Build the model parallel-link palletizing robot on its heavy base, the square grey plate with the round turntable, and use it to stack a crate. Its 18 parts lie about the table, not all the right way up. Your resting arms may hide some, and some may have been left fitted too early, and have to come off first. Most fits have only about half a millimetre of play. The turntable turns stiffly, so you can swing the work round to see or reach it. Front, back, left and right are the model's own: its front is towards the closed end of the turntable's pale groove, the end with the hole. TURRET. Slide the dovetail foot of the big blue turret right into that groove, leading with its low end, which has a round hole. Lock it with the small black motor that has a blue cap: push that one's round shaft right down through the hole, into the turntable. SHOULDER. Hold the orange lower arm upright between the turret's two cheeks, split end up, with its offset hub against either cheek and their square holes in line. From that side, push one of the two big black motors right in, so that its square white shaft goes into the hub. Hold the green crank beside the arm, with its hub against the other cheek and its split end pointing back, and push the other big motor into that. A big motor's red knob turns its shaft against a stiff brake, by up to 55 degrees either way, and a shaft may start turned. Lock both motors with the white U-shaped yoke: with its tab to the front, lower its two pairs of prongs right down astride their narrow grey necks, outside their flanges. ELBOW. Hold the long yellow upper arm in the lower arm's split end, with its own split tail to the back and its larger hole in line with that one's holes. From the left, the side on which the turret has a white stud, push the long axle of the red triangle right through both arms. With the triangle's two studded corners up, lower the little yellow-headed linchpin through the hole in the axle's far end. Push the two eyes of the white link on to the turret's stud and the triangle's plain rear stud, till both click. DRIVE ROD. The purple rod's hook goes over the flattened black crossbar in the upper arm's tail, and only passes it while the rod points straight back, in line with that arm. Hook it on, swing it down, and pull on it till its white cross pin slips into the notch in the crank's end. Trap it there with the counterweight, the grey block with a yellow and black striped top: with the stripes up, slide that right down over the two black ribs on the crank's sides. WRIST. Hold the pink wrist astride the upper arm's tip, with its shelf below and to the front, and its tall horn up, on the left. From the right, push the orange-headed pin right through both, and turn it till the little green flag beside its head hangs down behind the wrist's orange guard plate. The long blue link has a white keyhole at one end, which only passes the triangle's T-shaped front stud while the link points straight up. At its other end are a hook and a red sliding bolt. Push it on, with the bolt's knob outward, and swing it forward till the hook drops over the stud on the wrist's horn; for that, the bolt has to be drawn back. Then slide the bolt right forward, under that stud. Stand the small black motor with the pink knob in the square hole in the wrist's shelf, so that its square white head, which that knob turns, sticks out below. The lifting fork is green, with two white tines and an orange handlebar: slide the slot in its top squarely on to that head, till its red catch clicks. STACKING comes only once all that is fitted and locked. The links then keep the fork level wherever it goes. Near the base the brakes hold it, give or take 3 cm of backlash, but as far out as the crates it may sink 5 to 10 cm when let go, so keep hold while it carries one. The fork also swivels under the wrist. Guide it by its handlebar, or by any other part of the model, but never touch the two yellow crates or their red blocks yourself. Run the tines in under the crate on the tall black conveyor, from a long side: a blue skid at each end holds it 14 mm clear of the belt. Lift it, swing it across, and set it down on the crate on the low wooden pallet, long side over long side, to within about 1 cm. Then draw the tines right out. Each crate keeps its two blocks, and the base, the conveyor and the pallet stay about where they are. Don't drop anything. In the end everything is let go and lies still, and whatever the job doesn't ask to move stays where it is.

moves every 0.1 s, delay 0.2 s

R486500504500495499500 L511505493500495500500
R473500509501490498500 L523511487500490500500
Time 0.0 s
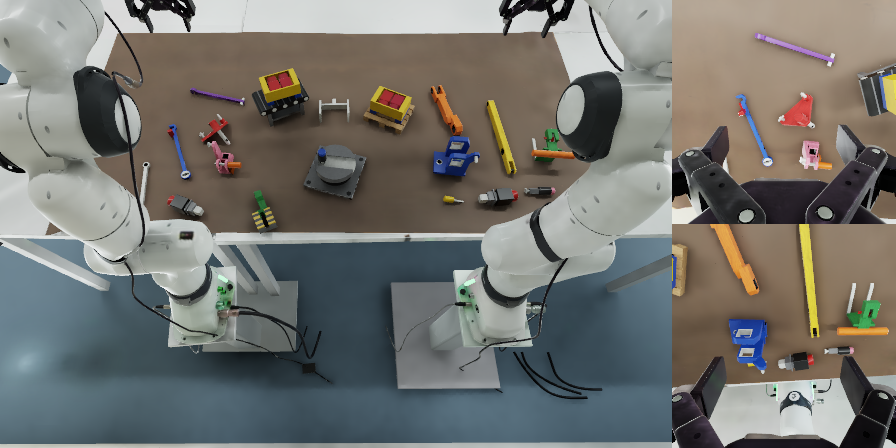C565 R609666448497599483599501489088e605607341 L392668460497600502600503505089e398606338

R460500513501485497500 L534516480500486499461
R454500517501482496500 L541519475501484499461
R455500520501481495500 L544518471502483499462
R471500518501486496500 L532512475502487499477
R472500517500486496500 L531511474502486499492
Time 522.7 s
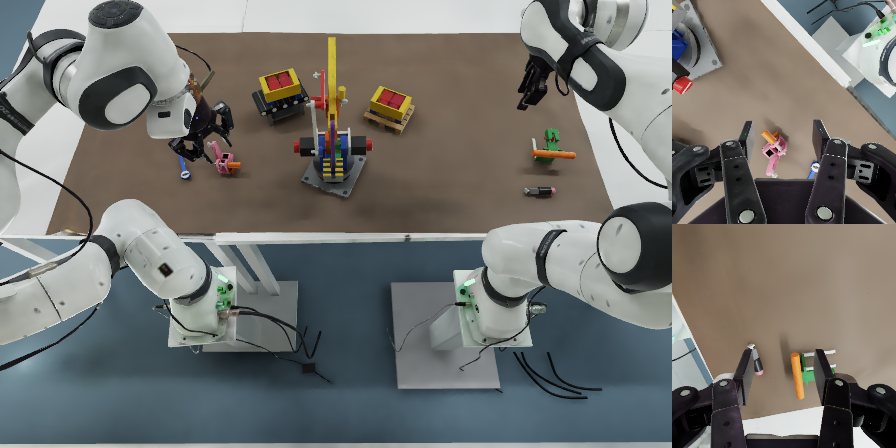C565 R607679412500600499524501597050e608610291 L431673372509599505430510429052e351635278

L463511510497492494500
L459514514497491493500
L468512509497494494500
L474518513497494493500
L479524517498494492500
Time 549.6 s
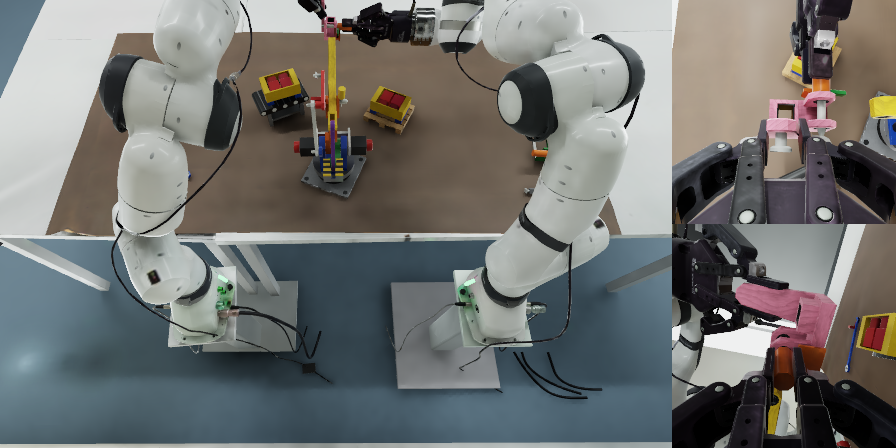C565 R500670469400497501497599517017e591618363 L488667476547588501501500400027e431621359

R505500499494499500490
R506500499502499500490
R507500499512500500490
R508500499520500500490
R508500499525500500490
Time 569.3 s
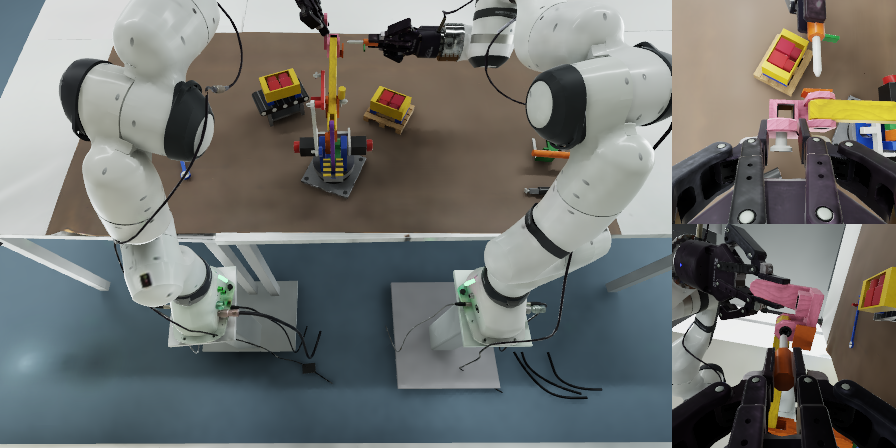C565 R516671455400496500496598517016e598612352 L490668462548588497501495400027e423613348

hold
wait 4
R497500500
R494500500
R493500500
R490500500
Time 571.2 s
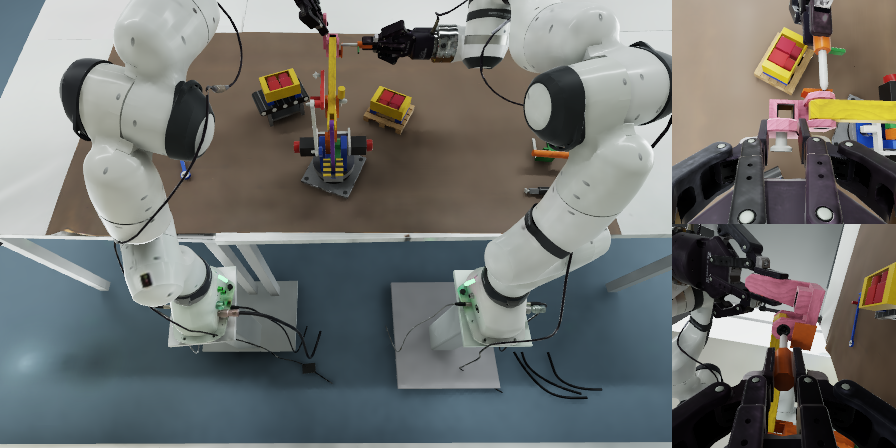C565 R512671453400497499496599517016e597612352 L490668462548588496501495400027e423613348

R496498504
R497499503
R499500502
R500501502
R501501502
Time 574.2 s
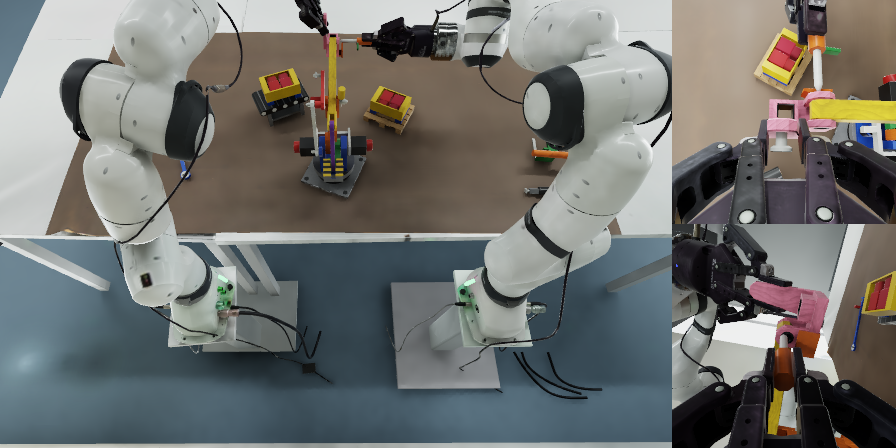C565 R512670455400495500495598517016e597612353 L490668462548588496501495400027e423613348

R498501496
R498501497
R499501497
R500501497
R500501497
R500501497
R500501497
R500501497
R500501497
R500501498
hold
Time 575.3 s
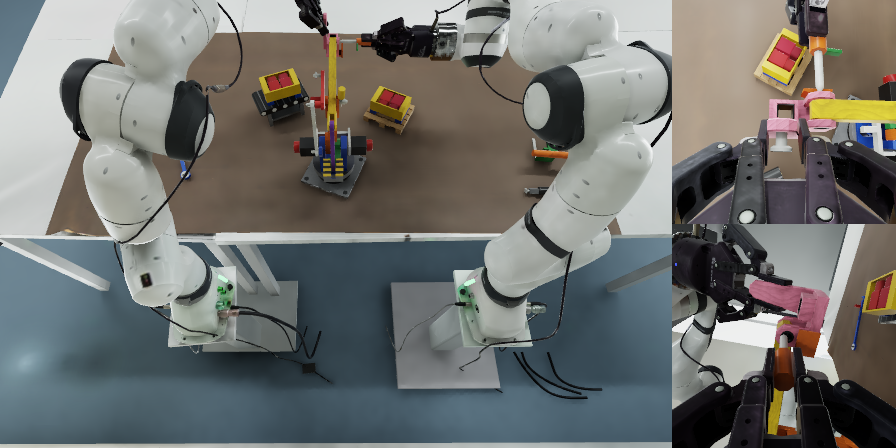C565 R512670455400495499495598517016e597612353 L490668462548588496501495400027e423613348

hold
hold
hold
hold
hold
hold
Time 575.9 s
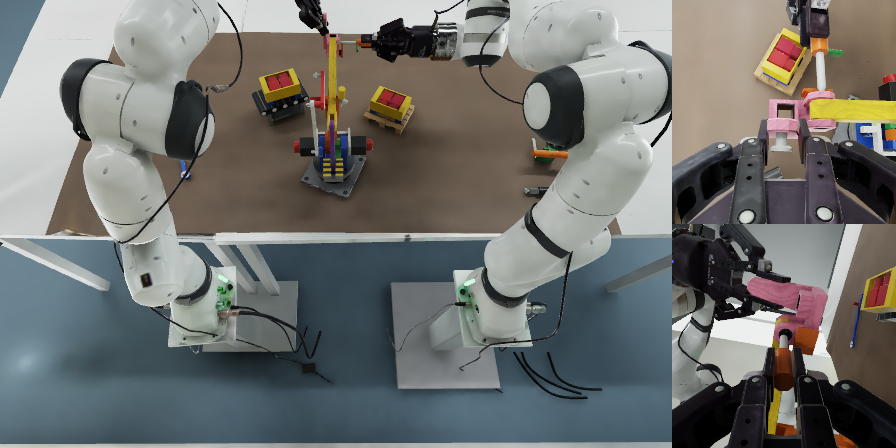C565 R512671454400496498496598517016e597612353 L490668462548588496501495400027e423613348

R500500500495501499490
R500500499491501499490
R499500499488500499490
R500500498486500499490
R499501498486500499490
R499501499487500500490
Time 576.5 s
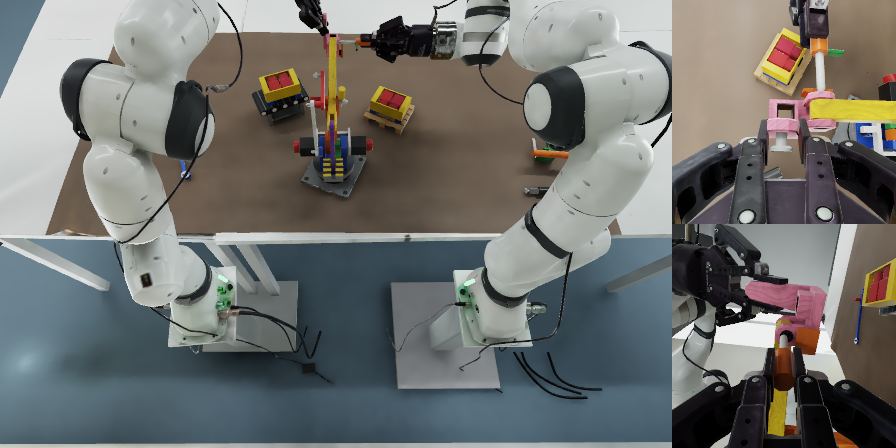C565 R511670454400497499497600508016e597612352 L490668462548588496501495400027e423613348

R498501499495500500490
R498501499503500500490
R497500499509500500490
R497500499513501501490
R497500499516501501490
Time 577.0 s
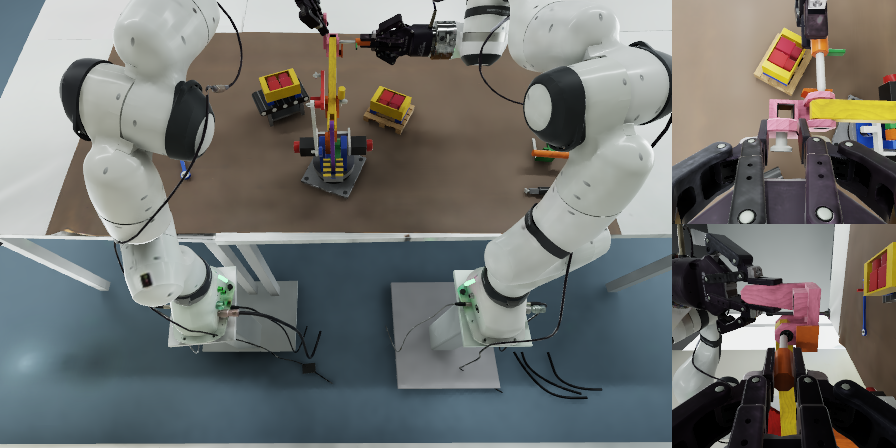C565 R511670454400498499498600498016e597612352 L490668462548588496501495400027e423613348

R497500499517501501490
R497499499518501501490
R498499499518501501490
R498499499518501501490
R498499499517501501490
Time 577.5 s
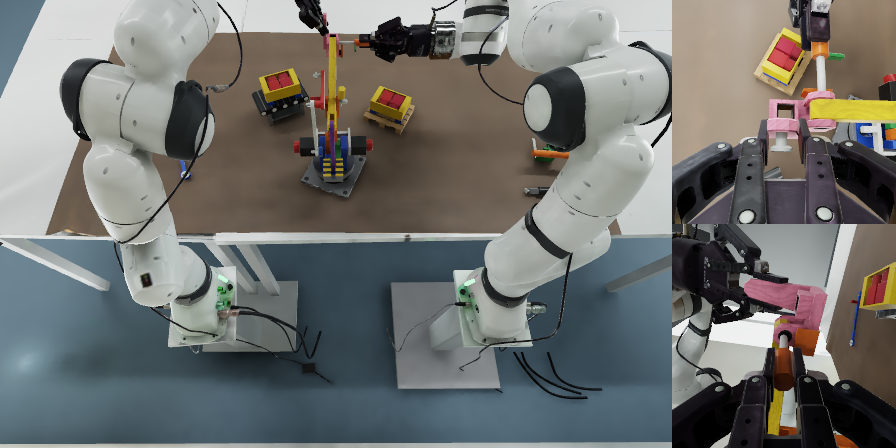C565 R511670454400498499498599516016e597612352 L490668462548588496501495400027e423613348

R497499499516501501490
R497499499516501502490
R496499499508501502490
R496499499500500501490
R496499500493500501490
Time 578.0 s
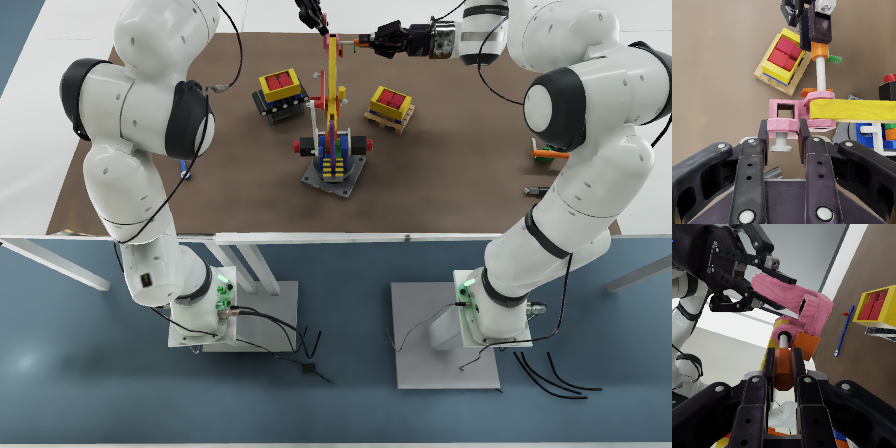C565 R510670454400499499498594534016e597612352 L490668462548588496501495400027e423613348

R495500500489500501490
R495500500486500501490
R495499500485500501490
R495499500485500501490
R495499500485500502490
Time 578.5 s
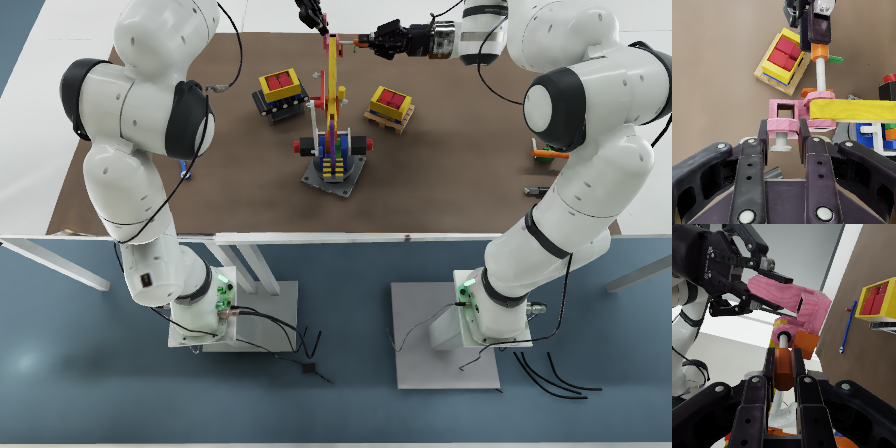C565 R510671454400499499499597524016e597612352 L490668462548588496501495400027e423613348

R494499499485500502490
R494499499485500502490
R494499499485500502490
R493499499486500502490
R493499499494500502490
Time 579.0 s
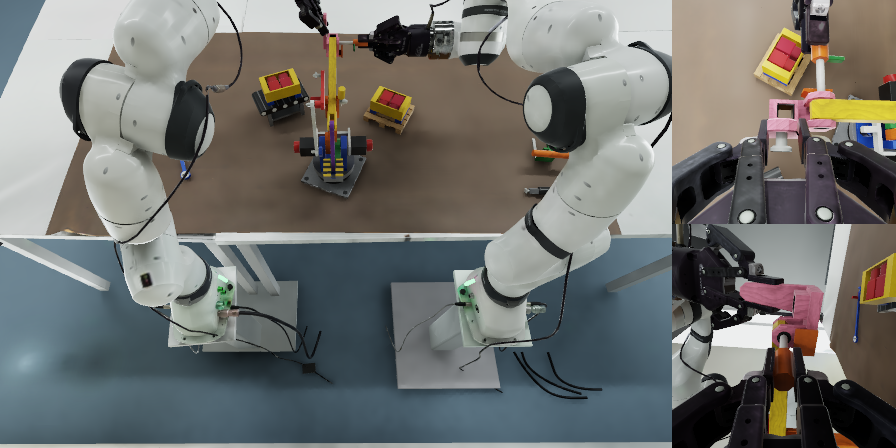C565 R510671454400499499499600505016e596612352 L490668462548588496501495400027e423613348

R492498499502500502490
R492498499509500502490
R492498499513500502490
R492498499516500502490
R492498499517500503490
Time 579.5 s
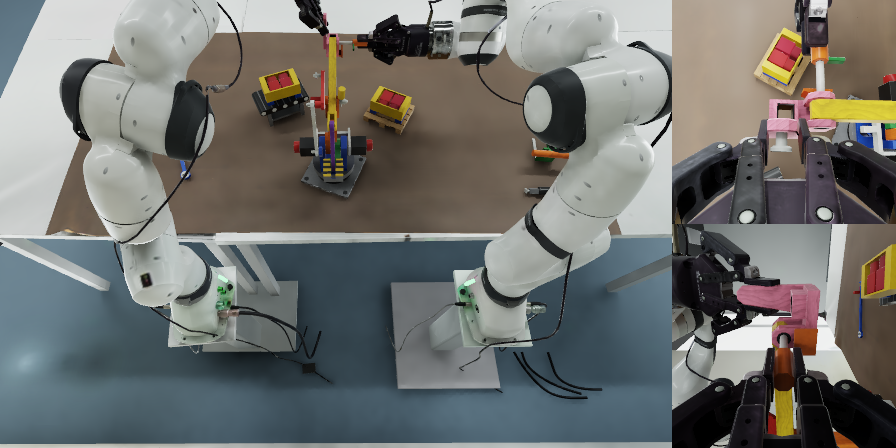C565 R509671454400499499499600501016e596612352 L490668462548588496501495400027e423613348

R492498499513500502490
R492498499508500502490
R492498499505500502490
R492498499503500502490
R492498499503500502490
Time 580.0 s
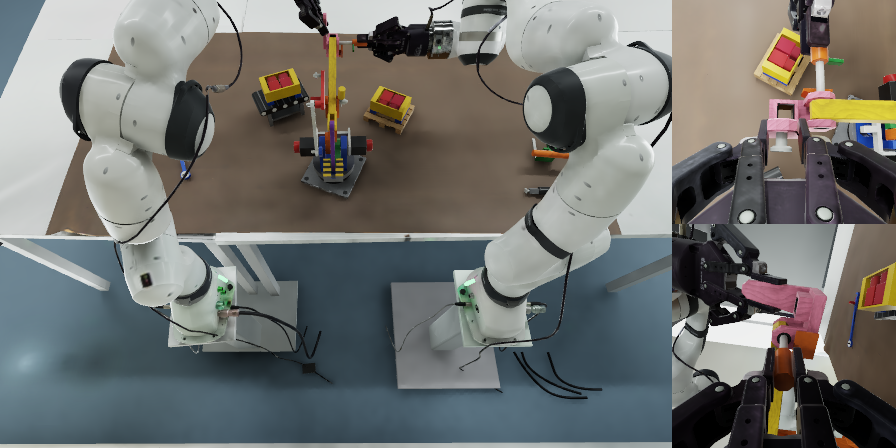C565 R509671454400500499499599515016e596612352 L490668462548588496501495400027e423613348

R492498499503500502490
R493498499502500502490
R493498499
R494498499 L502500499
R494498499 L502500499
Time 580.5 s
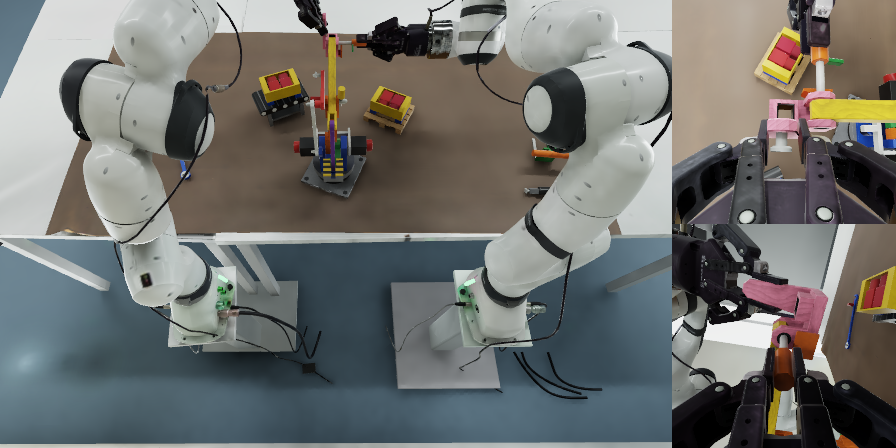C565 R509671454400500499500599517016e596612352 L489668462548588496501495400027e423613348

R495498499 L502500499
R496498499 L502500499
R496498499 L502500499
R496498499 L502500499
R496498499 L502500499
R496498499 L502500499
R496498499 L502500499
R496498499 L502500499
R496498499 L502500499
R496498499 L502500499
R495498499 L502499499
R495498499 L501499499
R496497499 L502499499
R497497499 L504498499
R496497499 L502498499
R495496499 L501497499
R496496499 L502497499
R498496499 L504497499
R497496499 L503497499
R496496499 L502497499
R496496499 L502497499
R496496499 L502497499
R496496499 L502497499
R496496499 L502497499
R496496499 L502497499
R496496499 L502497499
R496496499 L502497499
R496496499 L502497499
R496496499 L502497499
R495496499 L501497499
R496495499 L503496499
R498495499 L504496499
R496495499 L503496499
R495494499 L501495499
R496494499 L503495499
R498494499 L504496499
R497494499 L503496499
R496494499 L503496499
R496494499 L503496499
R496494499 L503496499
R496494499 L503495499
R496494499 L503496499
R496494499 L503496499
R496494499 L503496499
R496494499 L503496499
R496494499 L503496499
R497496499495500502490 L503496499
R498497499491501502490 L503496499
R498499499486501502490 L503496499
R499500499484502501490 L503496499
R498500499484502501490 L503496499
R498500499484502501490 L503496499
R498500499492502501490 L502496499
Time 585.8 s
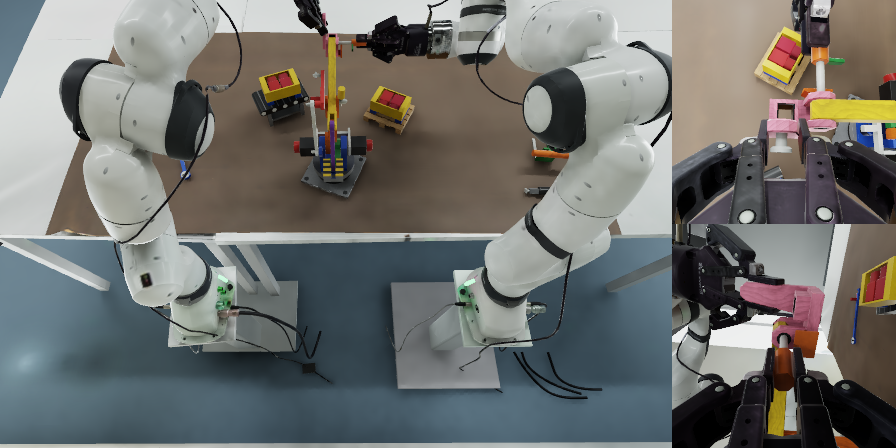C565 R509671454400500499500600507016e596612352 L489668462548588496501495400027e423613348

R500499500500502501490 L500496500
R502499501506502501490 L498496501
R504500501511502501490 L496497502
R504500502513502502490 L496497502
R504501501514502502490 L496498501
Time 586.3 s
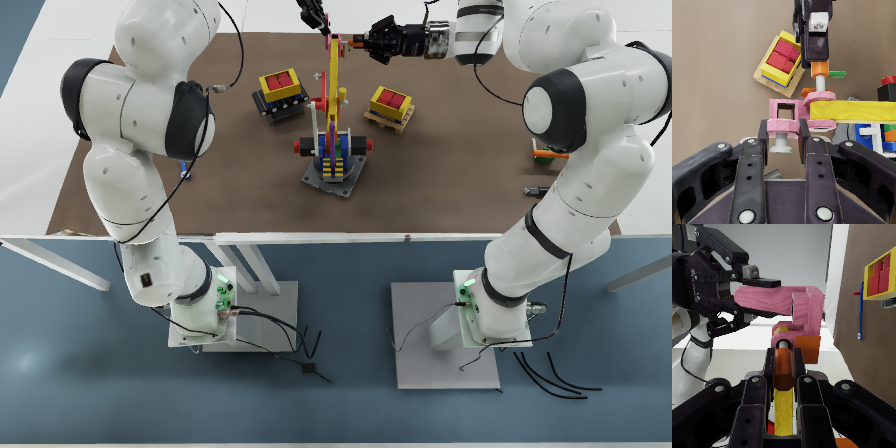C565 R507670454400500499500600503016e596612351 L491668461548588496500496400027e423613348

R503501501515502502490 L496498501
R503501501515502501490 L496499500
R503502500515502501490 L496499500
R503502500515501501490 L497499500
R503502500514501501490 L498499500
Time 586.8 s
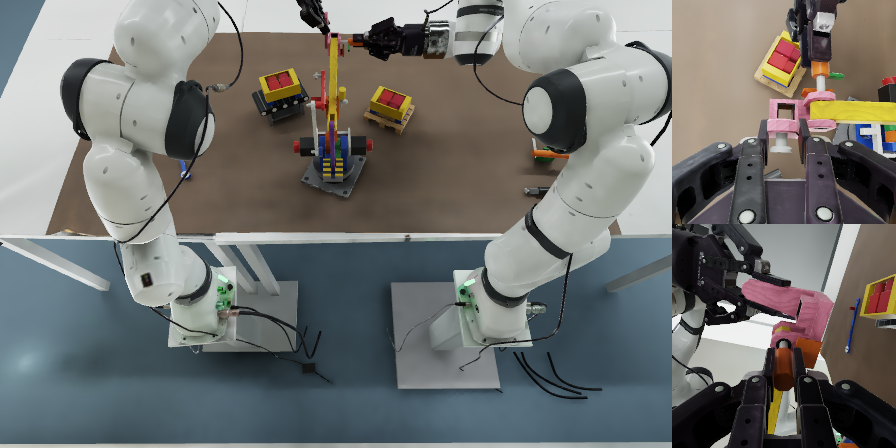C565 R506670454400499500499597523017e596612351 L491667462548587496501495400027e423613349

R503502500513501501490
R503502500505501501490
R503502500497501501490
R502503500490501501490
R502503500486501501490
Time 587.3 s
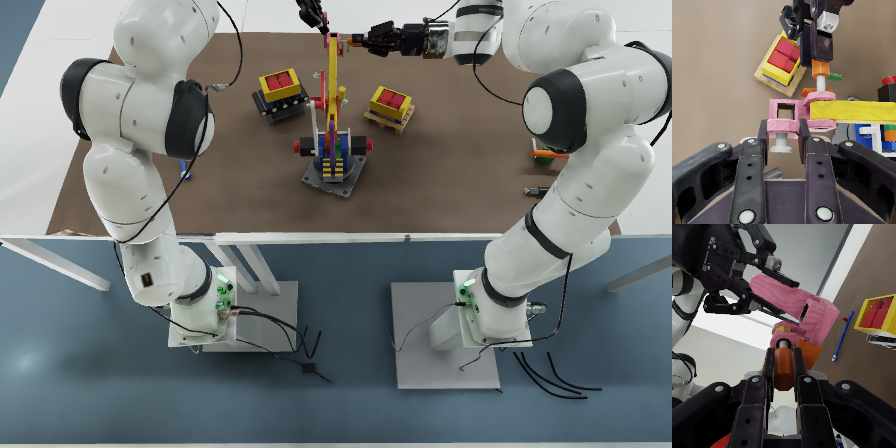C565 R506670454400499500499593537017e596612351 L490667462548587496501495400027e423613349

R502503500484501500490
R502503500483501500490
R502503500482501500490
R502503500482501500490
R502503500482501500490
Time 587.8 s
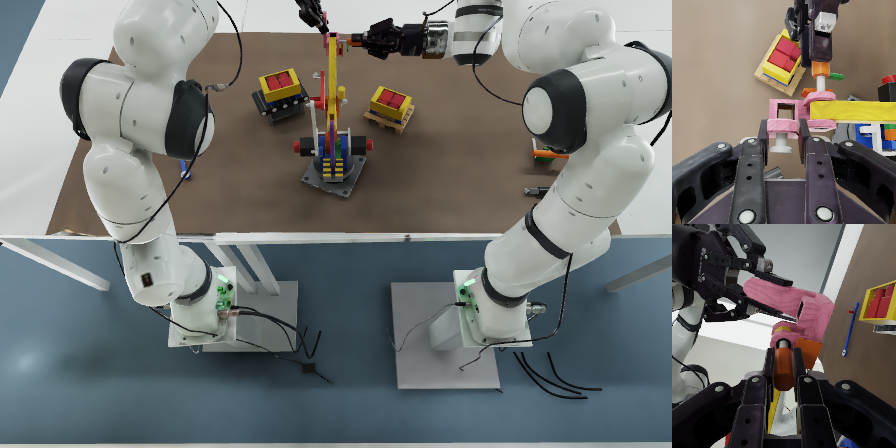C565 R506670454400499500499597523017e596612351 L490667462548588496501495400027e423613349

R502503500482501500490
R502503500491501501490
R502502500501501501490
R502502500508501501490
R502502500512501501490
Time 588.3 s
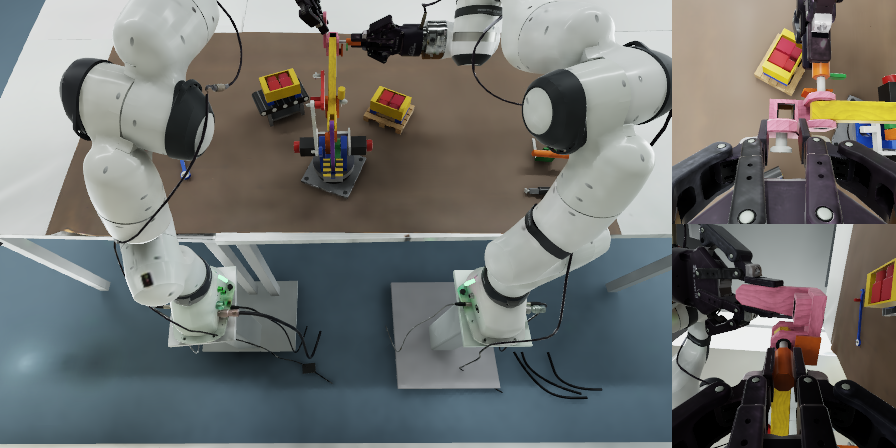C565 R505670454400499500499600507017e596612351 L490667462548588496501495400027e423613349

R502502500509501501490
R502502500505501501490
R503502500
R503502500
R503503500
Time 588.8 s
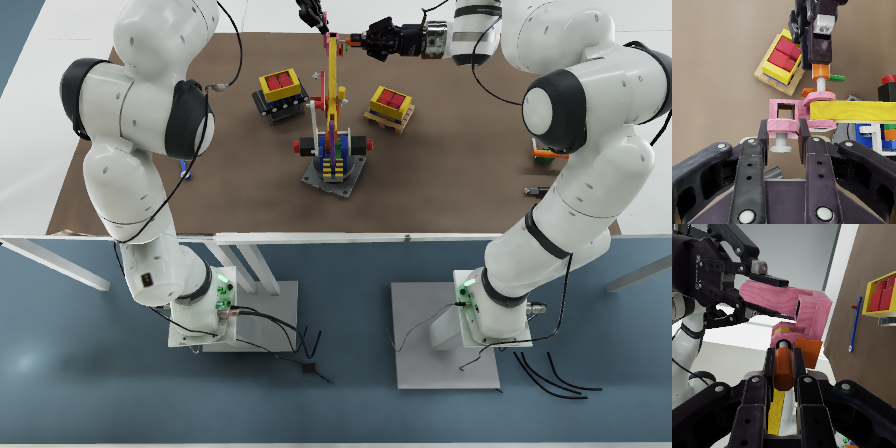C565 R505670454400499500499599517017e596612351 L490667462548588496501495400027e423613349

R503503500
R503503500
R503503500
R503502500
R503502500
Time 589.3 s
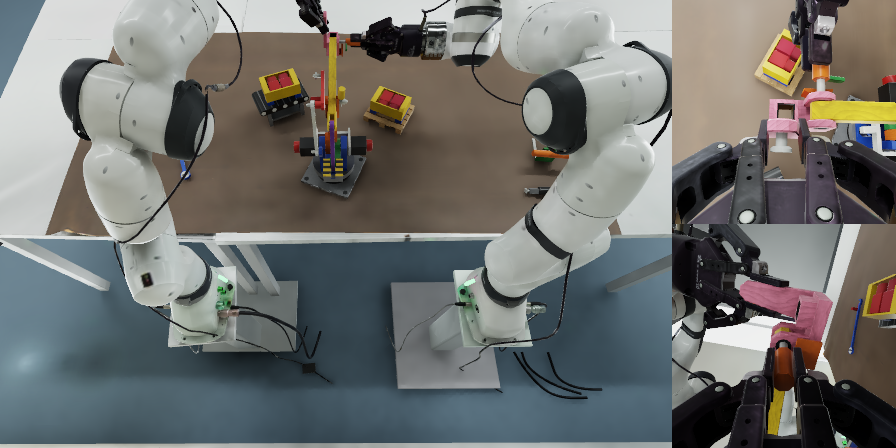C565 R505670454400498501498598518017e596612351 L490667462548588496501495400027e423613349

R503502500
R503502500
R502502500
R502502500
R501502500
R501502500
R501502500
hold
hold
R500500500 L500500500
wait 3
R500500500495500500490
R499500500491499500490
R499499500486499501490
R498499501484499501490
R497499501484499501490
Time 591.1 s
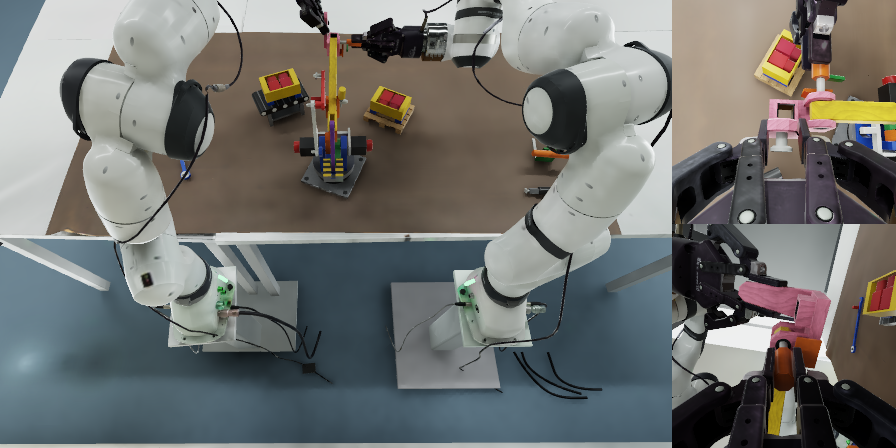C565 R506670454400498501498599514016e596612351 L490667462548588496501495400027e423613349

R497499501484499501490
R496499501492499501490
R495498501500499501490
R494498501507499501490
R494498501511499501490
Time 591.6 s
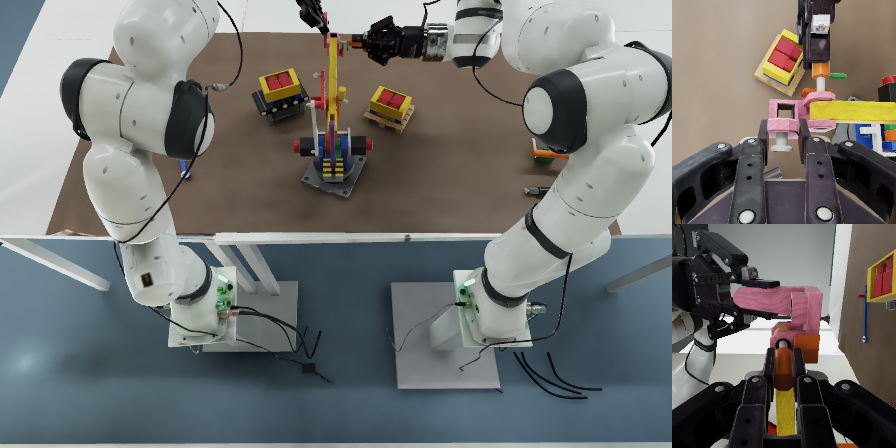C565 R506670454400498501498600500016e596612351 L490667462548588496501495400027e423613349

R494498501513499501490
R494498501514499501490
R493497501515500501490
R493497501515500501490
R493497501515500501490
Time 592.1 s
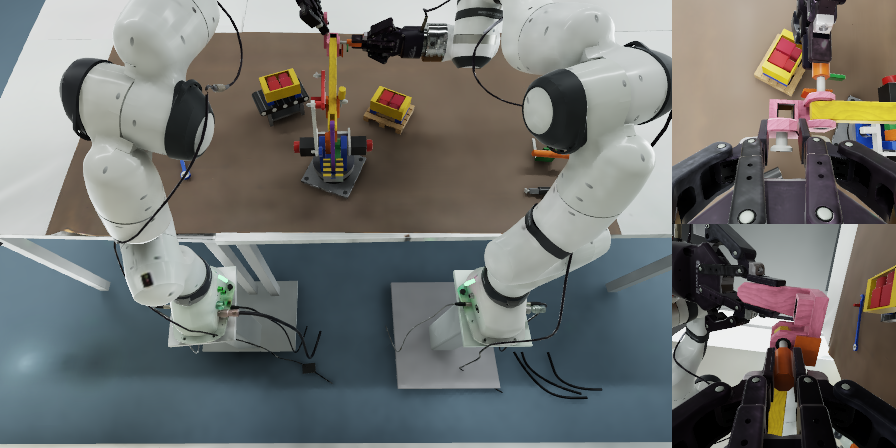C565 R506671454400498501498599514016e596612351 L490667462548588496501495400027e423613349

R492497500515500501490
R492497500515499501490
R491497500514499501490
R491497500505499501490
R490497500497499501490
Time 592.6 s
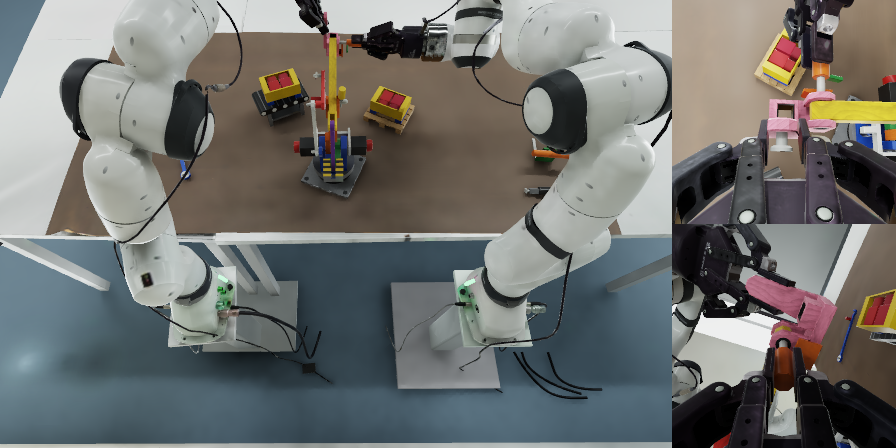C565 R506670454400498501498594533016e596612351 L490667462548588496501495400027e423613349

R490498501491499501490
R489498501486499501490
R489498501484499501490
R489498501483499501490
R489498501483499501490
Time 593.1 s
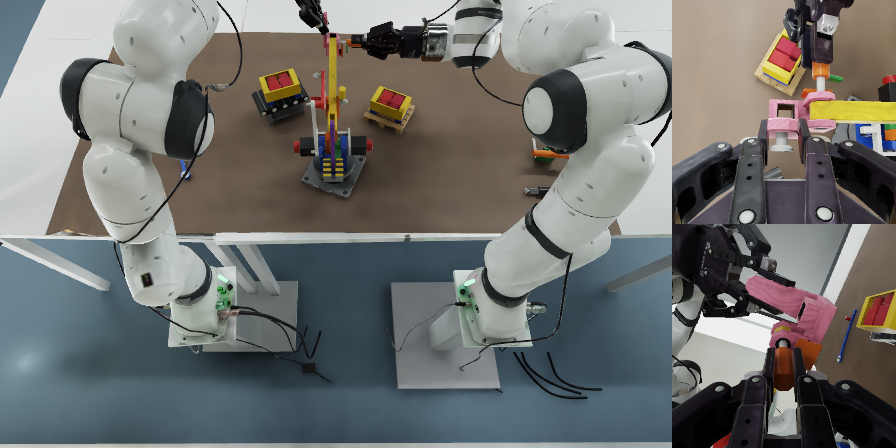C565 R506670454400498501498595530016e596612351 L490667462548588496501495400027e423613349

R489498501482499501490
R488498501482499501490
R488498501482499501490
R488498501483499501490
R488498501484499501490
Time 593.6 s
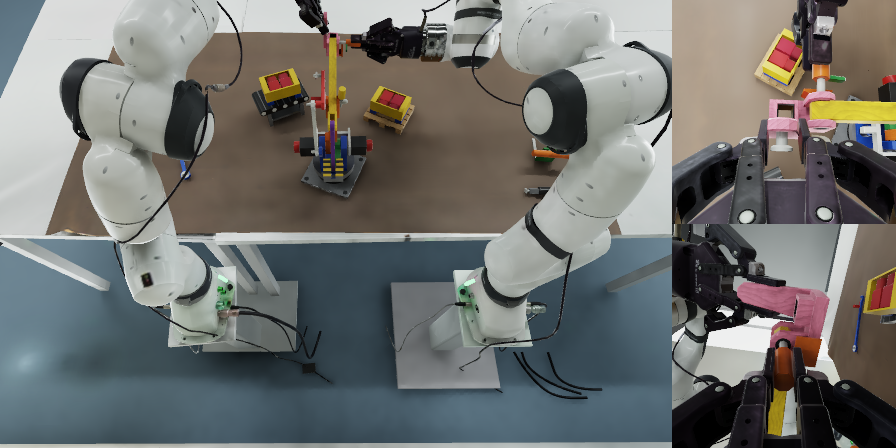C565 R505671454400498501498599511016e596612351 L490667462548588496501495400027e423613349

R500500500500500500490 L500500500
R500500500500500500490
hold
hold
hold
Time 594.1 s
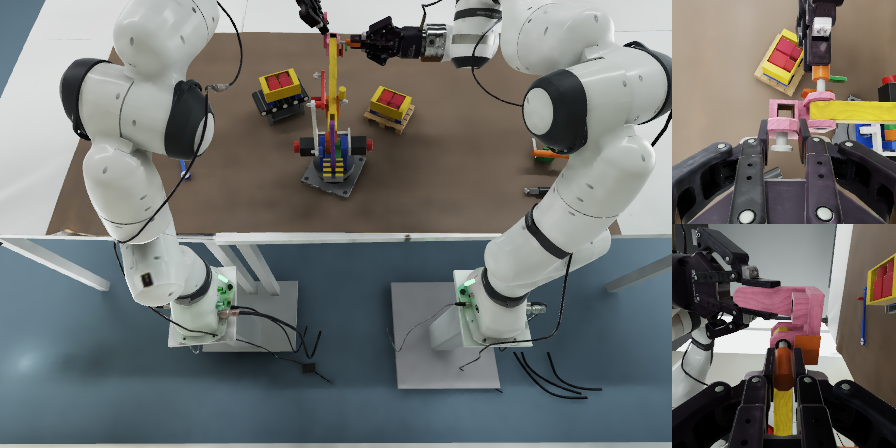C565 R505671454400498502498600502016e596612351 L490667462548588496501495400027e423613349

hold
R498501501495499500490
R498501501490498501490
R498502501486497501490
R497503502484497501490
R496503501484497501490
R495503501485497501490
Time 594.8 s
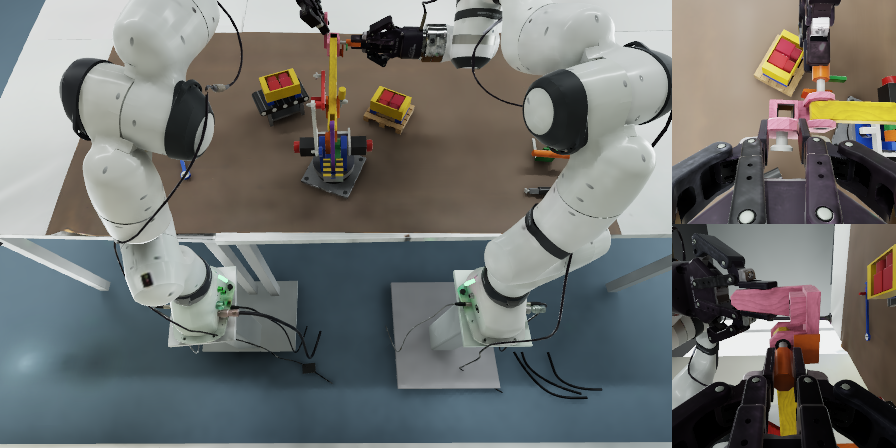C565 R505671454400498502497600494016e596612351 L490667462548588496501495400027e423613349

R495502500493497501490
R494501500501497501490
R494500500508497501490
R494500500512497501490
R494499501515497501490
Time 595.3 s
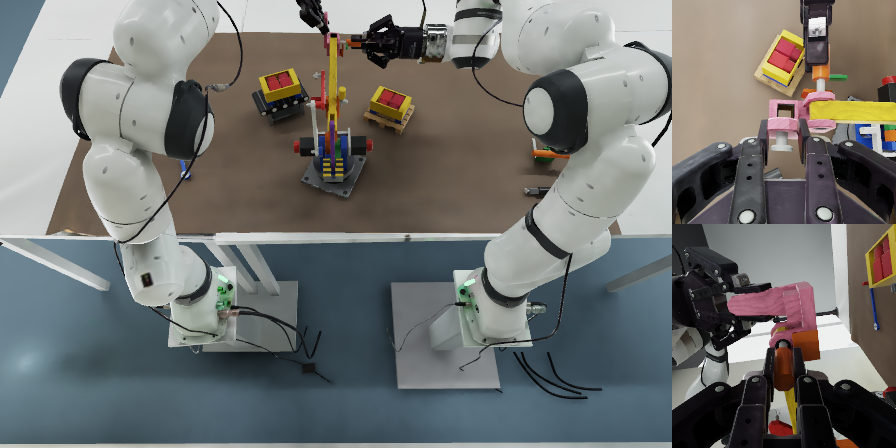C565 R505671454400497502497599484016e596612351 L490667462548588496501495400027e423613349

R493498501516498501490
R493498501516498501490
R493498502516498501490
R493498502516498501490
R492498503516498501490
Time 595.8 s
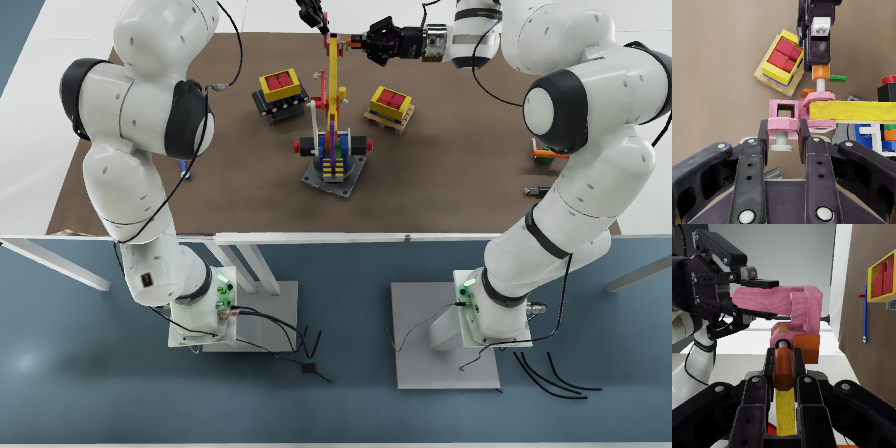C565 R505671454400498502498600502016e596612351 L490667462548588496501495400027e423613349

R492499503516498501490
R491500504515498501490
R490501503507498501490
R490502503499497501490
R490503502492497501490
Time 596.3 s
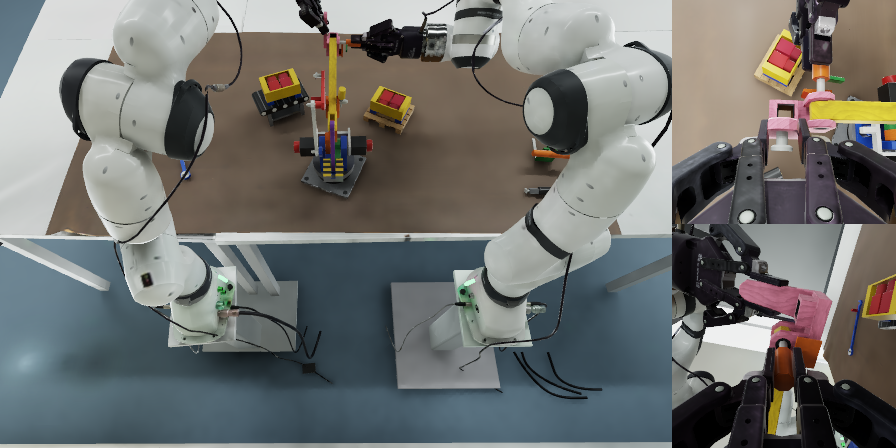C565 R505670454400498501498598520016e596612351 L490667462548588496501495400027e423613349

R489503502487497501490
R489502501485497501490
R489502501484497501490
R489502501483497501490
R489501501483497501490
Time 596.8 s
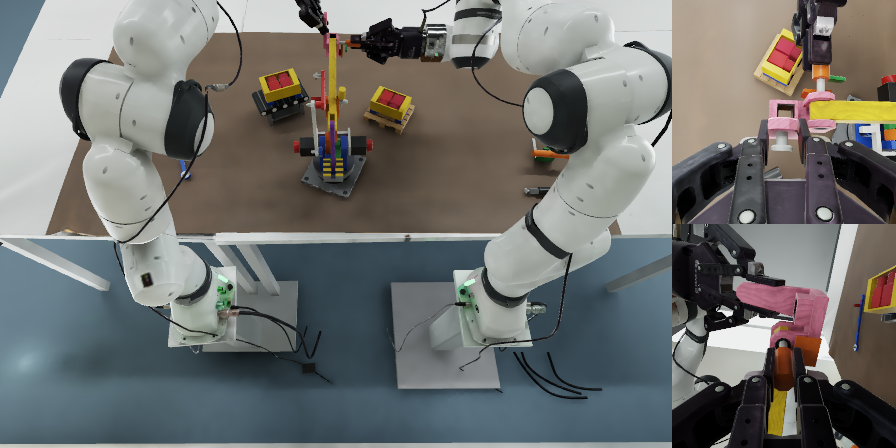C565 R505671454400498501498599510016e596612351 L490667462548588496501495400027e423613349

R489501500483497501490
R488500500483497501490
R488500501484497501490
R487499501485497501490
R487498502493497501490
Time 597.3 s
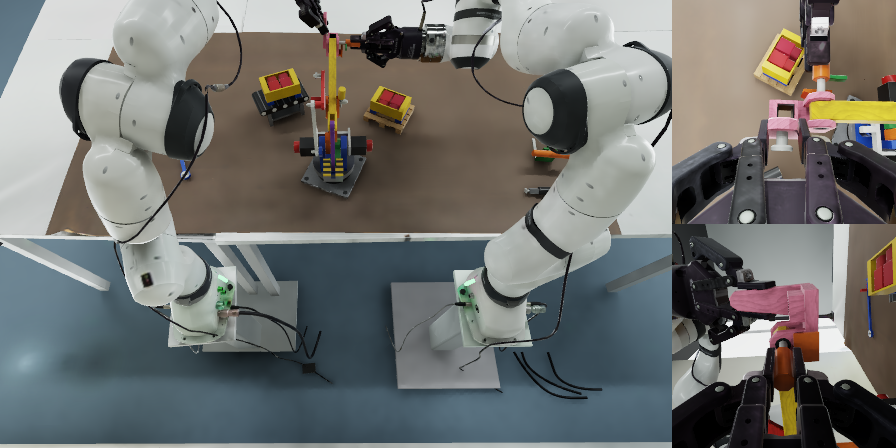C565 R505671454400498502497599490016e596612351 L490667462548588496501495400027e423613349

R487498503501497501490
R486498503508497501490
R486499504512498501490
R486499504515498501490
R486499504516498501490
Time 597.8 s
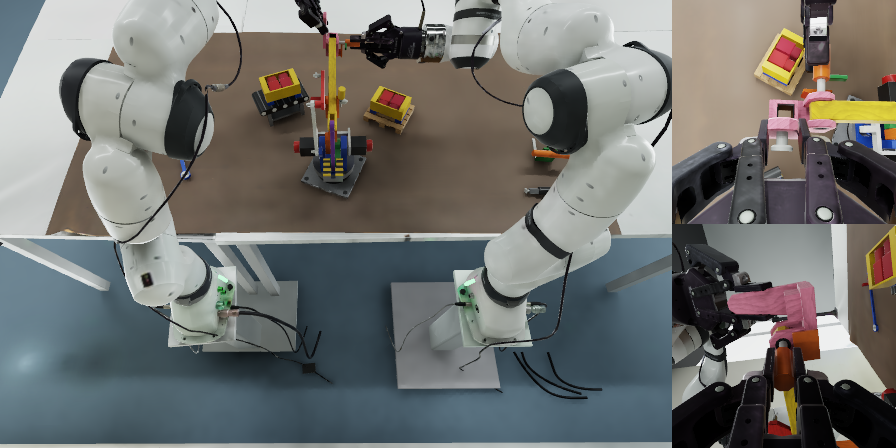C565 R505671454400498502497599486016e596612351 L490667462548588496501495400027e423613349

R486500503516498502490
R486500503516498502490
R485500503516498502490
R485501503517498502490
R485501502516498502490
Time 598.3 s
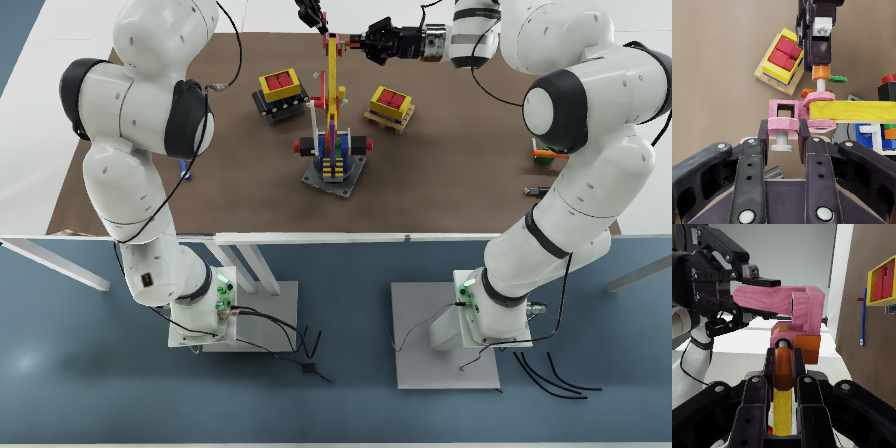C565 R505671454400498502498600505016e596612351 L490667462548588496501495400027e423613349

R484501500515498502490
R484500500506498502490
R500500500500500500490 L500500500
R500500500500500500490
hold
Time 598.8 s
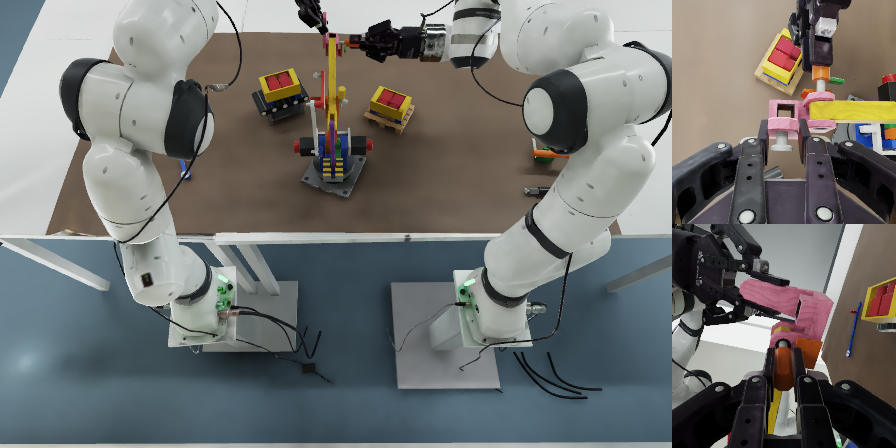C565 R505671454400498502498598521016e596612351 L490667462548588496501495400027e423613349

hold
R498500498 L498500499
R498500498 L498500499
R498500499492499500490 L498500499
R498499499483499500490 L498501499
R498499499481499500490 L498501499
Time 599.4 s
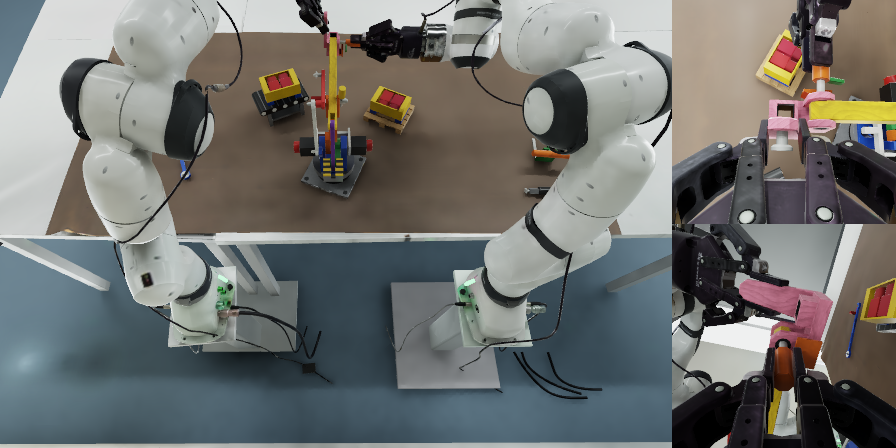C565 R505671454400498502498598520016e596612351 L490667462548588497501496400027e423613349

R498498499482499500490 L498501499
R497497500492499500490 L498501499
R497497500500499500490 L498502499
R496496500511500500490 L498501499
R496496500520500500490 L498501499
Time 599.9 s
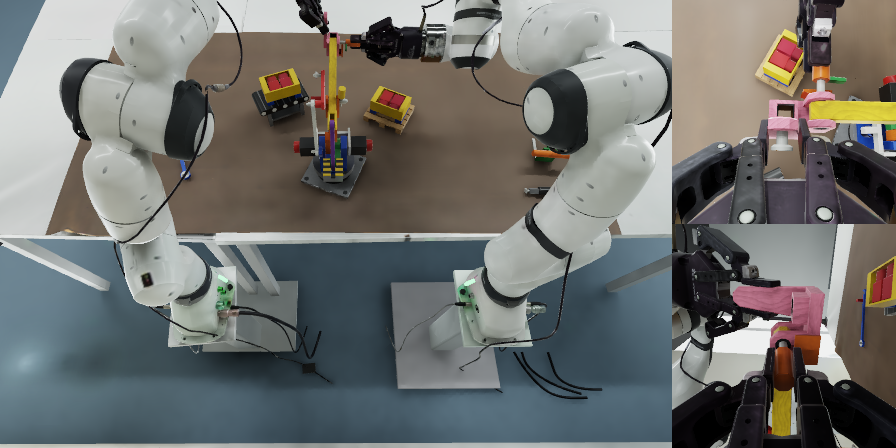C565 R505671454400498502498600504016e596612351 L490667462548588497501496400027e423613349

R495496500526500500490 L498501499
R495496500528501500490
R495495500524501500490
R494495501519501501490
R494495501508500501490
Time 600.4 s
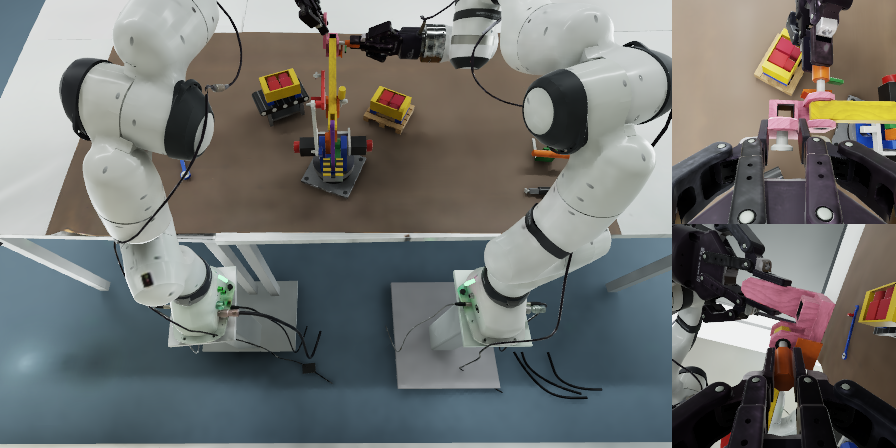C565 R505671454400498502498596528016e596612351 L490668462548588496501495400027e423613349

R493495501499500501490
R493495501489500501490
R492495501480499500490
R492495501483499500490
R492495501489500500490
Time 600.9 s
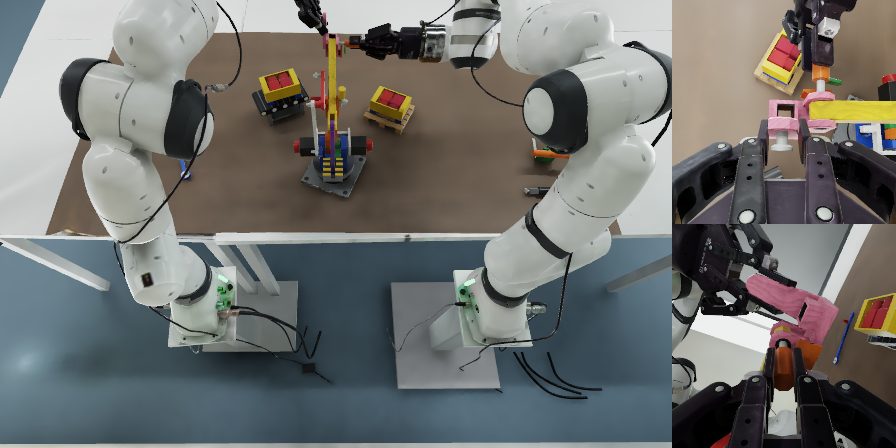C565 R504671454400498502499595533016e596612351 L489668462548588496501495400027e423613349

R492495501495500500490
R492495501
R492495501
R492495501
R492495501
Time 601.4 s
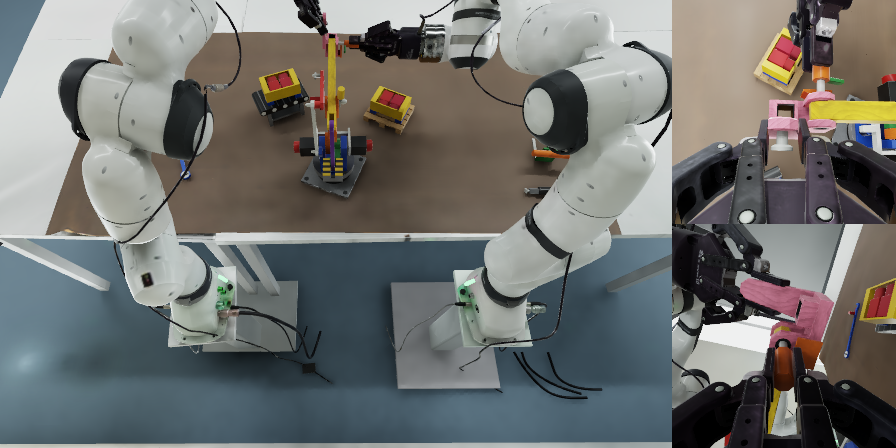C565 R504671454400498502499598522016e596612351 L489668462548588496501495400027e423613349

R493496501
R493496501 L502501500
R493496501 L502501500
R493496501 L502501500
R493496501 L502501500
R493496501 L502501500
R493496501 L502501500
R493496501 L502501500
R493496501 L502501500
R493496501 L502500500
R493496501 L502500500
R493496501 L502500500
R493496501 L502500500
R493496500 L502500500
R494496501494497503490
R494497502489495504490
R495497502488494506490
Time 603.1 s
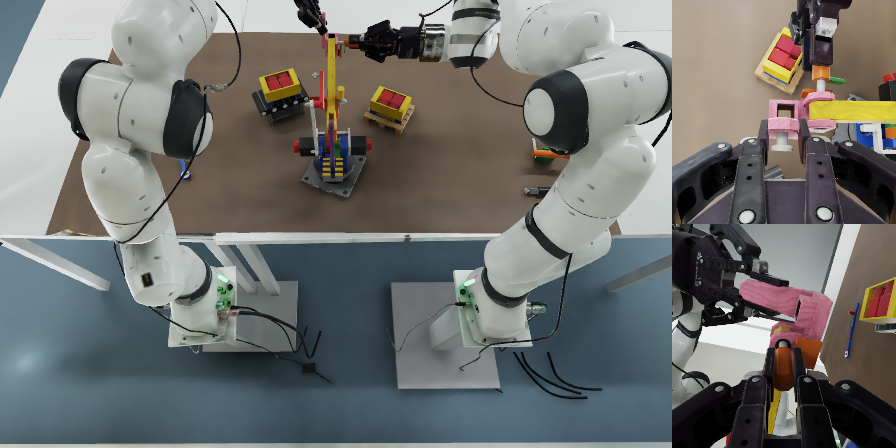C565 R504671454400499502499598520016e596612351 L489668462548588496501495400027e422613349

R495497502489494507490
R494496502495496505490
R494495503501499503490 L498500502
R493494503509499500490 L497500502
R493493503514498498490 L497500502
